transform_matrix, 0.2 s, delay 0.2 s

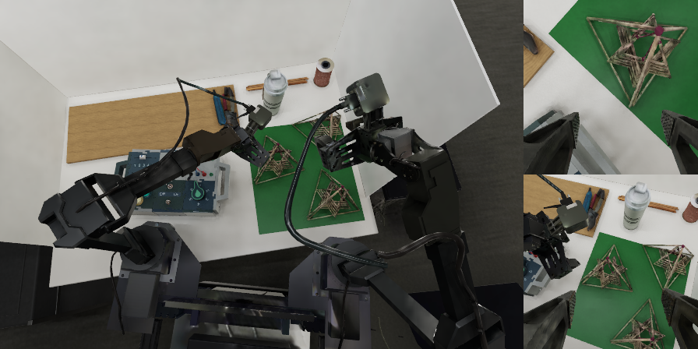R 234 -166 494, 57 37 -74, 50 -86 -4, 68. L 303 14 219, 29 -18 -94, -57 -82 -2, 68. Camera -23 -37 995, 31 2 -95, 7 -100 1
right matrix: 0.652 0.502 0.568 0.234 0.346 -0.864 0.367 -0.166 0.674 -0.043 -0.737 0.494; gripper: 0.068
left matrix: 0.769 -0.569 0.291 0.303 -0.540 -0.822 -0.178 0.014 0.341 -0.020 -0.940 0.219; gripper: 0.068

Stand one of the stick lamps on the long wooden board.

right matrix: 0.634 0.410 0.655 0.236 0.287 -0.912 0.293 -0.228 0.718 0.002 -0.696 0.566
left matrix: 0.731 -0.633 0.256 0.307 -0.597 -0.774 -0.209 -0.035 0.330 0.000 -0.944 0.219
